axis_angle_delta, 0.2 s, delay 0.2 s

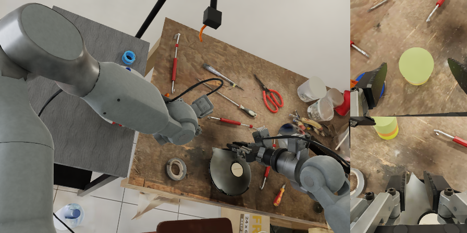R 420 -318 142, 40 25 -88, 52 -86 0, 24. L 494 -181 95, 44 -46 -77, -73 -68 -1, 73. Camera 82 235 926, 40 -37 -84, 11 -89 44

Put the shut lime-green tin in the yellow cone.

right position: 0.0 0.0 0.0; rotation: 0.79 0.26 0.56 0.1; gripper: 2.4
left position: 0.1 -0.3 -0.3; rotation: -0.49 0.37 0.79 0.4; gripper: 7.4
